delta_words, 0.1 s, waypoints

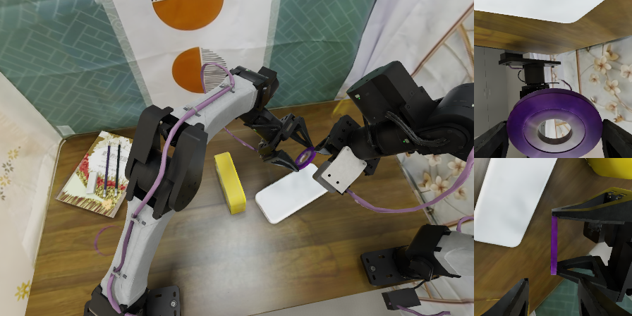R 187 456 254, -34 89 29, -77 -44 45, 34. L 153 520 284, 76 45 -46, 54 -6 84, 67. Camera 665, 0 88 47, 100 0 0

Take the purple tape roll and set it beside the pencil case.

R left 3 down 6 away 2 cw 1 close 1 L left 1 away 1 tipaway 0 close 17
